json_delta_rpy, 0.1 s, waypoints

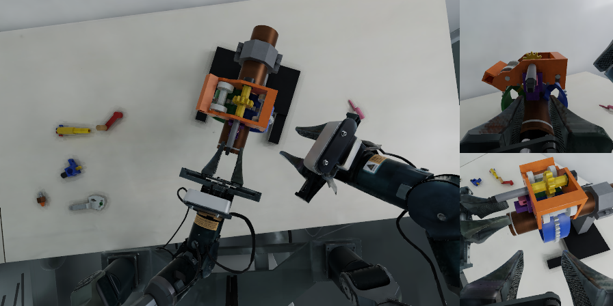R 317 -136 257, 38 57 -72, 80 -60 -6, 50. L 310 -15 225, 94 -35 -5, -35 -94 0, 34. Camera 296 -17 696, 2 1 -100, -5 -100 -1

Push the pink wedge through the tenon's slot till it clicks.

{"right": {"position": {"x": 0.4, "y": 0.3, "z": -0.3}, "rotation": {"roll": 0.0, "pitch": 0.1, "yaw": 0.4}}, "left": {"position": {"x": -5.3, "y": 6.8, "z": -2.7}, "rotation": {"roll": 0.6, "pitch": 0.2, "yaw": 0.8}, "grip": 0.35}}
